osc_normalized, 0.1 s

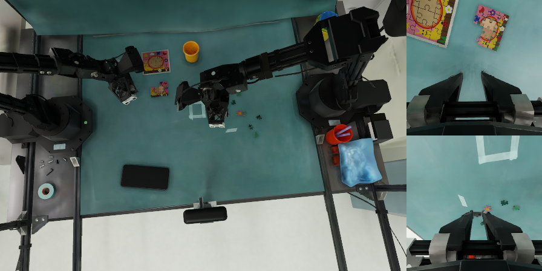R -27 -93 79, -10 -25 -96, 98 -19 -5, 14. L 111 216 39, 11 -29 -95, -94 -35 0, 30. Camera -271 -8 861, 21 -1 -98, -10 -100 -1

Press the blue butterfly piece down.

[0.010, 0.025, 0.000, 0.109, -0.015, 0.011, 0.69, 0.000, 0.000, 0.000, 0.000, 0.000, 0.000, 0.07]
